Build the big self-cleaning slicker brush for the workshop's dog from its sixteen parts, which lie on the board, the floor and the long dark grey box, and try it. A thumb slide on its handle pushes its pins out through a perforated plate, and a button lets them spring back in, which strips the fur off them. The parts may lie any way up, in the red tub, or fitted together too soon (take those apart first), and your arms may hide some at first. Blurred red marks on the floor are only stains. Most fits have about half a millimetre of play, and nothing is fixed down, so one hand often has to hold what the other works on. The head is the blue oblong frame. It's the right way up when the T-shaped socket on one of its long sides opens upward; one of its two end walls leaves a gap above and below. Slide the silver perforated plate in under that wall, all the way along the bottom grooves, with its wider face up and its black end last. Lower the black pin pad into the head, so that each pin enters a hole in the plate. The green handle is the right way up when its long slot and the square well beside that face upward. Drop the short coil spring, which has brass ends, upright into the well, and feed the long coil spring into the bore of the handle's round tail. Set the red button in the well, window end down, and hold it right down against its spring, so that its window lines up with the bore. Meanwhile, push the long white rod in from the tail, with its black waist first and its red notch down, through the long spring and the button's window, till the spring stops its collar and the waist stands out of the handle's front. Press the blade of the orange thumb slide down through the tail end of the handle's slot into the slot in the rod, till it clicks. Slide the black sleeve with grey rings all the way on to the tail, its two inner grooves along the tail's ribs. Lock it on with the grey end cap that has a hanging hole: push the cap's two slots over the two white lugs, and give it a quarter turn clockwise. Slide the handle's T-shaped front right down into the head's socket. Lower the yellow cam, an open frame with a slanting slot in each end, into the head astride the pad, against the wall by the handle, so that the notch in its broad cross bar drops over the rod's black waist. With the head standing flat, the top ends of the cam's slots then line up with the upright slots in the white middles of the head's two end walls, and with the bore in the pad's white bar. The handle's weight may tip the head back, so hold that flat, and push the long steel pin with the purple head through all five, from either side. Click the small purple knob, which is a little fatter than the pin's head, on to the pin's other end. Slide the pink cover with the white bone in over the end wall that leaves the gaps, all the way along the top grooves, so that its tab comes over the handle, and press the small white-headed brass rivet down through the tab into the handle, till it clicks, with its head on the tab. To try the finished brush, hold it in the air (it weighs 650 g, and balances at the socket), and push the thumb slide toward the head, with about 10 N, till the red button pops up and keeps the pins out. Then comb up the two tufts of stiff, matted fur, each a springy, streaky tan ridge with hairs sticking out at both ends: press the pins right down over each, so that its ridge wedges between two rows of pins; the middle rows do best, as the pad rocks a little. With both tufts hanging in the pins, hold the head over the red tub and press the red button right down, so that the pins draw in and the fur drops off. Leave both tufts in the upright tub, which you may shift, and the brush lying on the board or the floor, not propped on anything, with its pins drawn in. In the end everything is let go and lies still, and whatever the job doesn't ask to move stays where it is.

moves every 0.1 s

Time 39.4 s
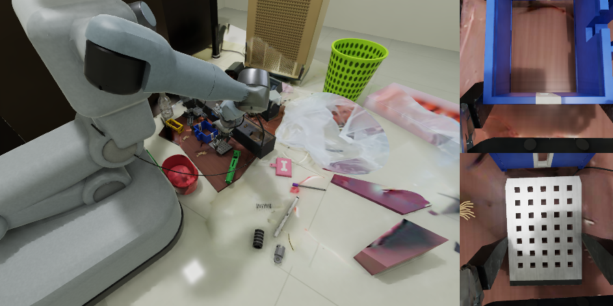C547 R485719470483597517571499570082e513587388 L460719497536583458426499432088e396573515

R499498501
R499498501
R499498502
R499498502
R499498501
R499498501
R499498501
R499498501
R499498501
R499498501
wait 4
R499501499500507499490
R498501497501514499490
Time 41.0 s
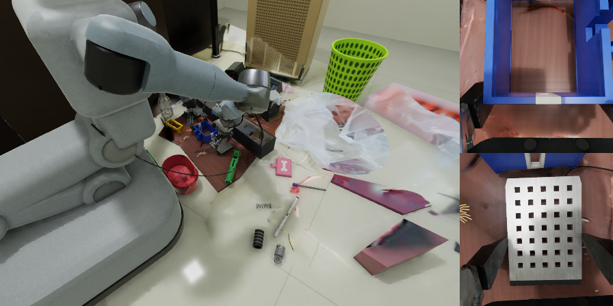C547 R486719471486597519576498565082e513587387 L460719497536583458426499432088e396573515

R492502497501510500490
R490502499500505501490
R492501504
R493501505
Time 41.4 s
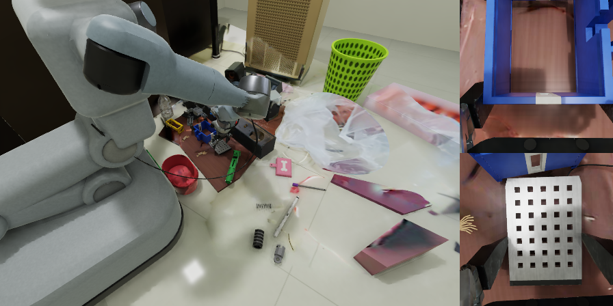C547 R484719471487597520580498560082e513589385 L460719497536583458426499432088e396573515

R495499503e499495508
R497497501e502492507
R500498499
R497499499
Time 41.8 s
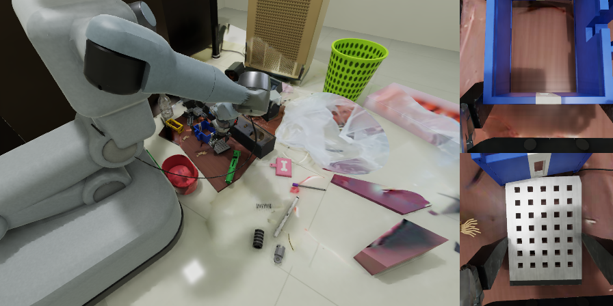C547 R483719471488597520581498559082e513588387 L460719497536583459426499432088e396573515

R495500498
R496500497
R496500500500497501490e500494508
R497501503500494501490e499491513
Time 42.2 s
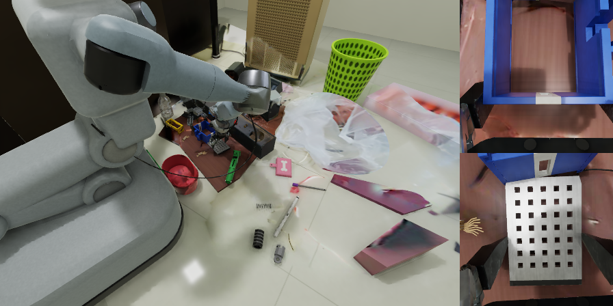C547 R482718470487597520579498561082e513587388 L460719497536583459426499432088e396573515

R499500504499493500490
R499500504500493500490
R498501505500493501490
R498501505500494501490
